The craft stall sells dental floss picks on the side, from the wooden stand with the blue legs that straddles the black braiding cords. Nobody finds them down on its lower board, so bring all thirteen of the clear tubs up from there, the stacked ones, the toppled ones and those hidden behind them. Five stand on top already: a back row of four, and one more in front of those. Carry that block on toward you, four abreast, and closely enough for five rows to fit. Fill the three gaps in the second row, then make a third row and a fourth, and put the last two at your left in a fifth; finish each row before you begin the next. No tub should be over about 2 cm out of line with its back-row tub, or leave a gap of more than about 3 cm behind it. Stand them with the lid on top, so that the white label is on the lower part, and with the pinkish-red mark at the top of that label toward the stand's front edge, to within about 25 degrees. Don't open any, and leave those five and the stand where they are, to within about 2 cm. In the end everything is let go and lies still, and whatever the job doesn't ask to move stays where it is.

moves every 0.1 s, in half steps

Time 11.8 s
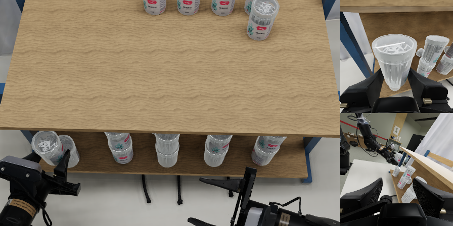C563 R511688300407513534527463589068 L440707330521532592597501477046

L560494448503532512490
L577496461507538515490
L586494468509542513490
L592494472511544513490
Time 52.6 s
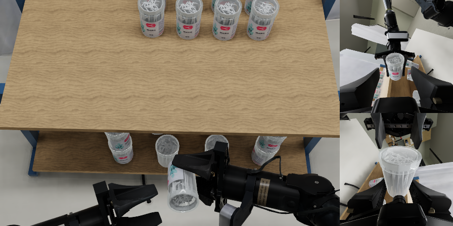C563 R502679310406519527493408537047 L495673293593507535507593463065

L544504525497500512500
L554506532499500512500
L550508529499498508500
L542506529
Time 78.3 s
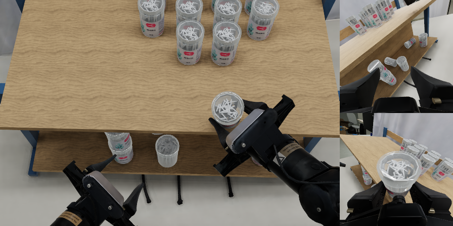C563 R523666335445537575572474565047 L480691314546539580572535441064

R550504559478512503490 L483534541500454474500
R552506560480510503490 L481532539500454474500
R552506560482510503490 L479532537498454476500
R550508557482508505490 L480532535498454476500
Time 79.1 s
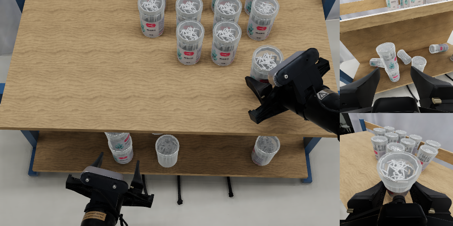C563 R541667355451548573580492559047 L474703324511536593598511484064

R526506530492500505490 L493508520503474486500
R522506526494500506490 L497508516505478490500
R522506524494500506490 L497506514505480490500
R519506519496500504490 L497504512505484492500
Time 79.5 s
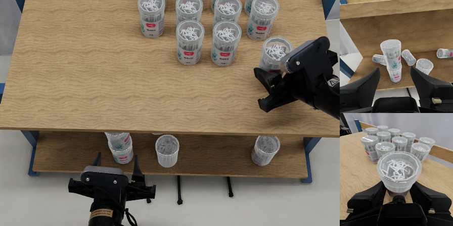C563 R545667359450549571581497559047 L473706326502536593600505496064

R515504515 L499502510504486494500
R513504513496498502490 L501502510504488496500
R513504513 L501502510504490496500
R511504513496500504490 L499500510504490496500
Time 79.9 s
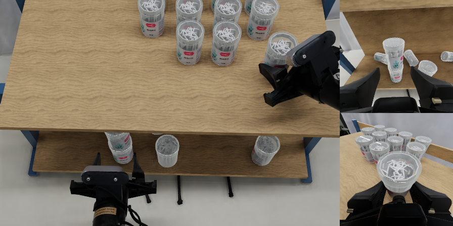C563 R547668361450550571581498559047 L473707327497536593600502502064

R509504511 L501498508504492496500
R507504509 L502498506504494498500
R506502506 L502498506504494498500
R504502504 L504498504506496500500
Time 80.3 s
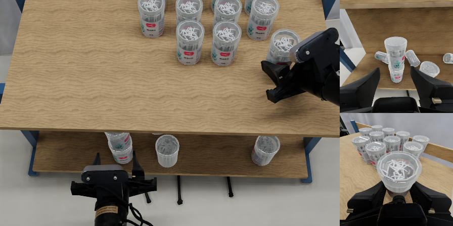C563 R548668363450550571581499558047 L472708328494537593600500506064

L504496504506498500500
L504494504
L504494504
L504494504
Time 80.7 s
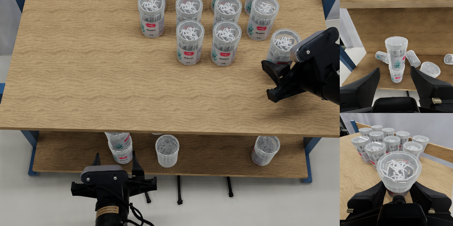C563 R548668363449550571581500558047 L472708328493536593600499508064

L504494502
L506494502
L506496502
L504498502
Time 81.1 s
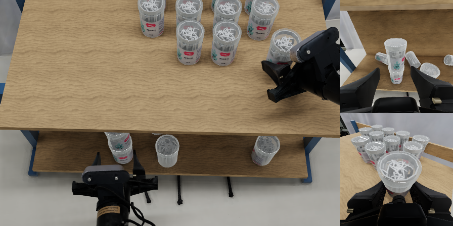C563 R548668363449550570581500559047 L472707328493534594600500508064

hold
hold
hold
R493504510 L499504516500496500500
R485506521500500502490 L500508532
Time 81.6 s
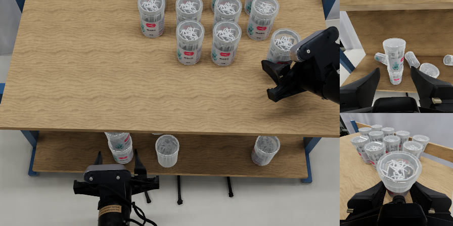C563 R548668364449550570581500559047 L473708330493534594600500508064

R476512532 L499514548500494500500
R469514542 L494518558
R473514540 L494520554
R478514535 L497520544
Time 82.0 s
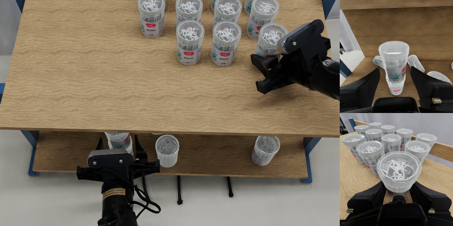C563 R544672369448551569580501560047 L472710338490533594599500511064

R486514525 L498518532
R491514517 L498516526
R495506510 L499512516
R498502506 L499508508
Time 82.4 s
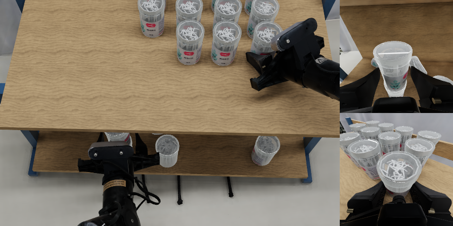C563 R543674372448550569581501559047 L472711342490533594599500510064

L500506502
L498506500
L498506500
R500504502 L498506500
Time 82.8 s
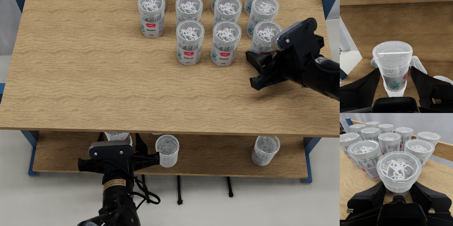C563 R542673372448549570581501559047 L472712342490533594599500510064

L500506500498500498460
R500504500 L500504500498500498460
R500502498500500502514 L498500500500500500460
R500500496500500502514 L500498500500500500460
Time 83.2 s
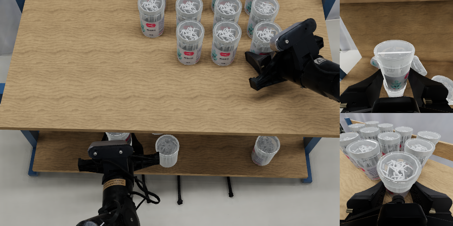C563 R542674372448549570581501559054 L472712342491534594599500510047

R507492490500500502511 L501490492500500500460
R511486485 L501482486500500500460
R520476471 L502474468
R527468460 L501470452
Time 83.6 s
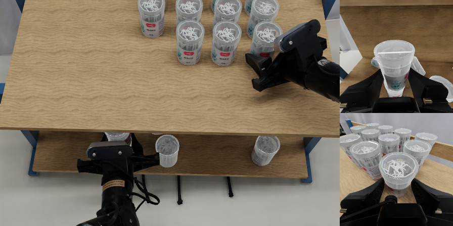C563 R544672370449548571581501558060 L473709340491534594600499510047

R532462444 L502472434500500502490
R532460434 L501472426500502502490
R517470421 L497468424502508502490
R502480414 L497466428504514500490
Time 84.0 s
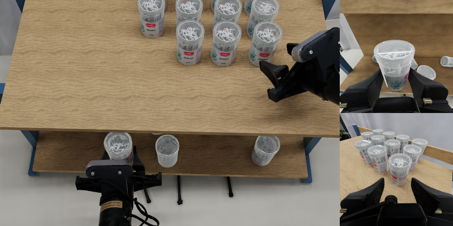C563 R548665361449547572581501558060 L475705329496535594600498505047

R486494411498498502500 L496456438506522500490
R476500410500498504500 L498446444508528501490
R468506412 L501438458508532501490
R465504418504498506500 L508432468508536501490
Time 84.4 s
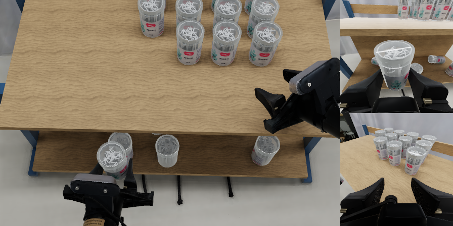C563 R545666348447547571581502559060 L474697321508532594600496492047

R467504422506500506507 L511428481506538500490
R467508424506500506507 L509428489506538500490
R465508423505500508500 L510428495506536502490
R465512423505498508500 L514422499506536500490
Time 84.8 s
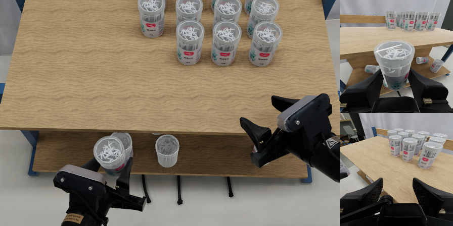C563 R537668333444543571580504560066 L475685319530530591595495470047

R467518428507498509500 L514420505506534502490
R467524430507498509500 L513420509504534502490
R464534439507498509500 L514428523502534506490
R463542447505500508500 L514434533500532506490
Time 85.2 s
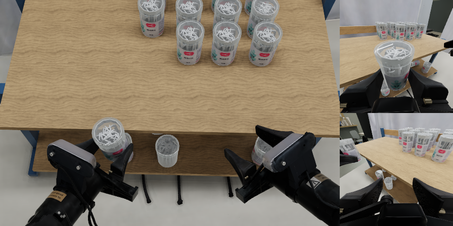C563 R530673321440538571578506563066 L477673322545529584589496454047

R462552465505502508500 L515450547497530508490
R461556479504506506500 L518466555495528508490
R460560497502510502500 L518478561494524504490
R457564509498514500500 L518484565494524502490
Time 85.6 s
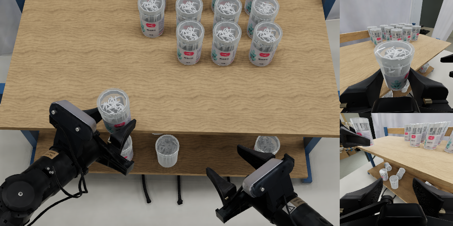C563 R523682317440534573579508561066 L479668332555534576581498442047

R457568519494518496500 L516488567498522502490
R456568523495518492500 L518488567498522500490
R456566525495520492500 L518490567500520500490
R454562529495520492500 L516490567500520498490
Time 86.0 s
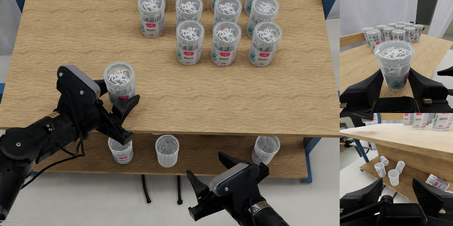C563 R515696320450541576585506553066 L480667345562537569575499433047

R452554531494520494500 L516492567502520498490
R452548531494520494500 L516492563502518496490
R464532522496514496500 L513492543502514496490
R471526518498512498500 L512490537504512496490
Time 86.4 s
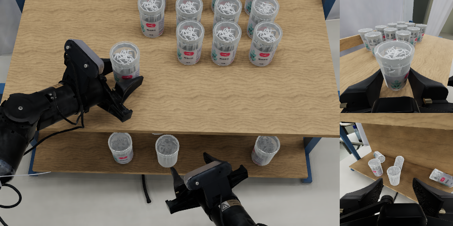C563 R509705324460546579590504543066 L481668355568538563569499427047

R471524516498510498500 L510488535504512496490
R471524516498510498500 L510488535504512494490
R477516512498508498500 L508488525502508494490
R481512511500506498500 L509488519502508494490
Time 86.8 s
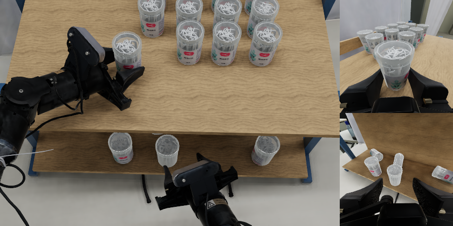C563 R505709325466549580592502538066 L482669361571537560565500424047

R483510511500504498500 L509488517502506494490
R483510511500504498500 L509488517502506496490
R483508509 L507488515502506496490
R485506507500502500500 L507488511502506494490
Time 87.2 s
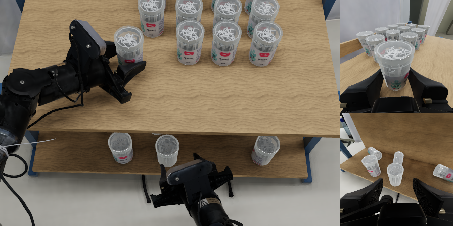C563 R504712327469550581593501535066 L483669364573536558563500422047

R484506507500502500500 L505490510502504496490
R483506509500504500500 L505490510502504496490
R485504507 L506488506502504496490
R490500505 L506488502
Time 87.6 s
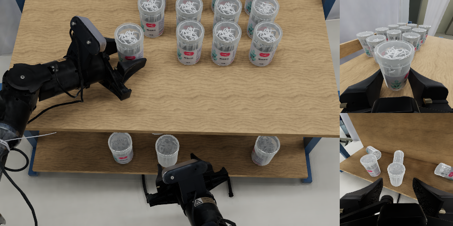C563 R503714327471551581594501533066 L483669365574536557562500421047

R492496503 L506488500
R492494503 L504488498
R492494503 L504490498
R494496502 L504490498
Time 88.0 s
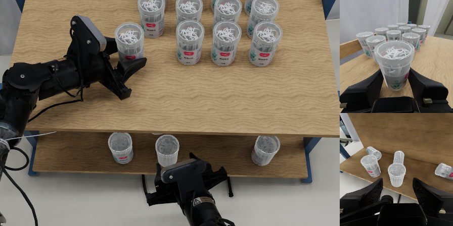C563 R502714328471550581594501533066 L483669365574536557561500421047

R496498502 L504490498
L502492500
L502494500
L502496500
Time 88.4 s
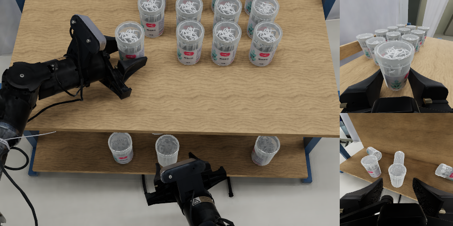C563 R502713328471550581594501533066 L483668365575535557561500421047

hold
hold
hold
R495508514 L510504507
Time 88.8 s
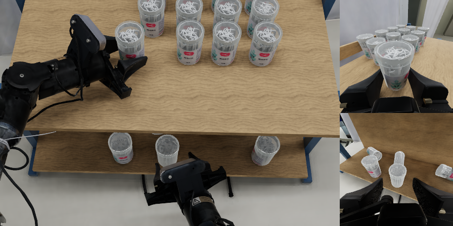C563 R501713328470550581594501534066 L483668365575534557561500421047

R490516527 L521506515502500498490
R485524543 L532512524
R483530551 L544518529504502498490
R483528545 L540520529
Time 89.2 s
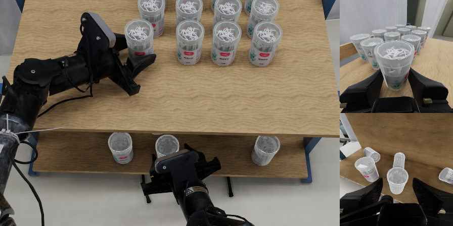C563 R499717335471549582594499534066 L488670369576533556559499419047

R484524535498500502500 L532520526
R488520525 L519518521
R491516519 L513516515
R495512512 L505510510
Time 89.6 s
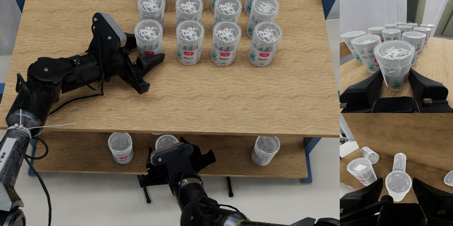C563 R497720339471549583594498534066 L492673371577533555559500419047

R498508506 L504504506
R500504500 L502502504
R500504500 L502502504
R500504500 L502502504
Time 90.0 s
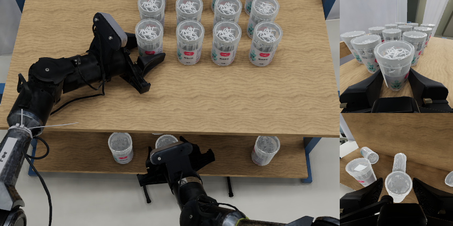C563 R497720340471549582594499534066 L492673372576533556559500419047

hold
R500502500498500502460
R498502500498500502460
R500498500500500502460 L498502498500500500514
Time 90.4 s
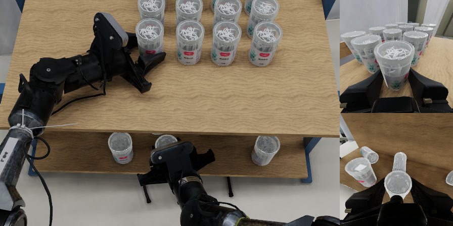C563 R497721340471550582594500534051 L492673372576532557560500420047

R500496498500498500460 L498500498500500500514
R503488492500498500460 L491496491500500500511
R505480488 L483494487
R512470473 L472486476
